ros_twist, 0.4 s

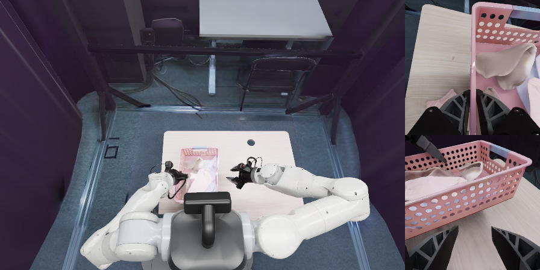R 345 -147 195, 31 63 -71, 89 -45 0, 43. L 368 114 151, 54 -30 -79, -7 -95 32, 6. Camera -119 32 1367, 51 -3 -86, -1 -100 3

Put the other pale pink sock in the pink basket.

right_twist: {linear: {x: -0.008, y: 0.010, z: -0.036}, angular: {x: 0.05, y: -0.02, z: 0.08}}
right_gripper: {position: 0.044}
left_twist: {linear: {x: 0.009, y: 0.001, z: 0.057}, angular: {x: 0.00, y: 0.02, z: 0.00}}
left_gripper: {position: 0.000}
